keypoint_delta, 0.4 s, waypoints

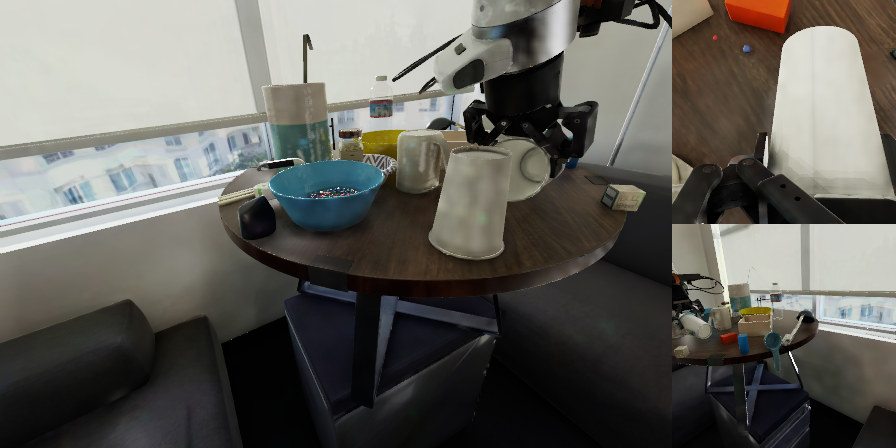R 269 134 397, 41 86 30, 58 1 -81, 80. Camera 196, -3 47 88, 100 7 0

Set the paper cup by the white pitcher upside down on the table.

R500517507531499464479497527
